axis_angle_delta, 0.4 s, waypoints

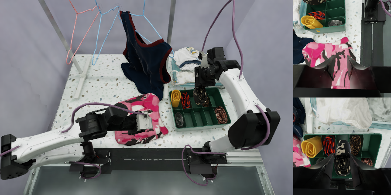R 343 -276 186, 46 5 -89, 11 -99 0, 40. L 111 13 202, 17 -85 -50, -98 -9 -17, 30. Camera -107 12 854, 48 0 -87, 0 -100 0

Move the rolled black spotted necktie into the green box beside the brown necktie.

right position: 0.7 0.2 -0.2; rotation: -0.09 -0.62 -0.78 1.0; gripper: 0.0
left position: 0.0 -0.1 0.0; rotation: 0.39 0.09 0.91 0.6; gripper: 3.0
